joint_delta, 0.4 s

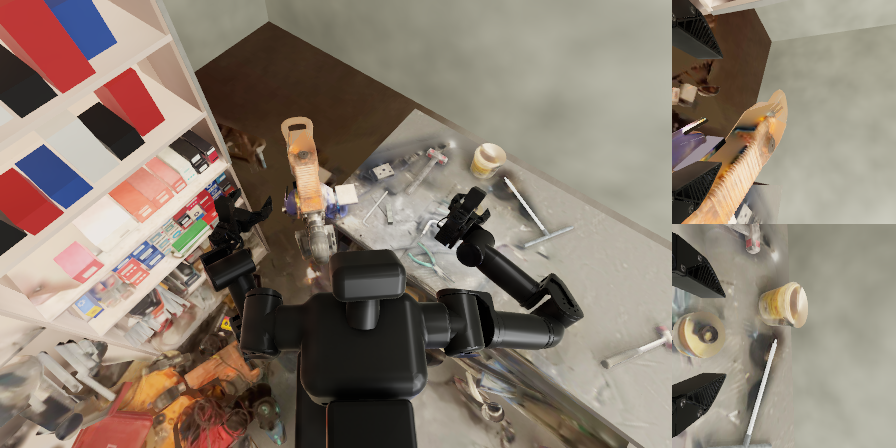R joints -5 -68 18 -132 -91 3 -88, 466 -430 155, 63 -59 -50, -68 -73 0, 80. L joints -3 7 28 -147 -9 69 -54, 480 322 220, 92 -29 -28, -30 -96 1, 103. Camera -158 48 1218, 46 1 -89, 0 -100 -1

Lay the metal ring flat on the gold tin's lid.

done
